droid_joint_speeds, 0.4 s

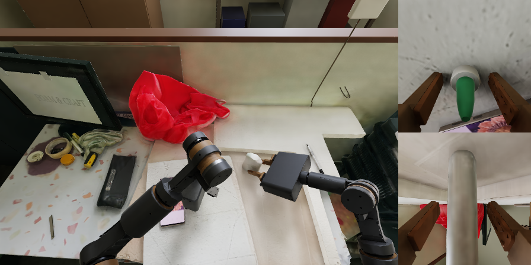R joints 134 -102 78 101 29 -73 -38, 571 -172 67, 50 69 -53, -81 59 1, 44. L joints -134 -126 144 -81 7 120 52, 483 15 60, 0 0 -100, -94 34 0, 42. Base. Camera 271 -1 646, 61 3 -79, 1 -100 -3

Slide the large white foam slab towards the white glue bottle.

[0.00, 0.00, 0.00, 0.00, 0.00, 0.00, 0.00, 0.31, 0.00, 0.00, 0.00, 0.00, 0.00, 0.00, 0.00, 0.42, 0.000, 0.000, 0.000]
